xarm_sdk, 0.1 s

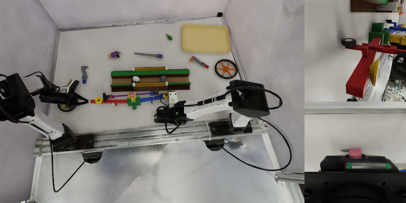R 128 -111 30, 52 0 -85, 0 100 0, 25. L 200 329 74, -3 -86 -50, -2 -50 87, 0. Camera -145 5 885, 36 -2 -93, -9 -100 -2
right.set_servo_cartesian([127.8, -110.8, 30.3, 179.7, 31.4, 179.7])
right.set_gripper_position(222)
left.set_servo_cartesian([199.6, 328.9, 74.4, 120.1, -0.1, -1.9])
left.set_gripper_position(0)

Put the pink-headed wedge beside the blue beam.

right.set_servo_cartesian([128.1, -109.8, 26.3, 179.8, 31.4, 179.8])
right.set_gripper_position(129)
left.set_servo_cartesian([199.4, 328.9, 74.4, 120.1, 0.0, -1.9])
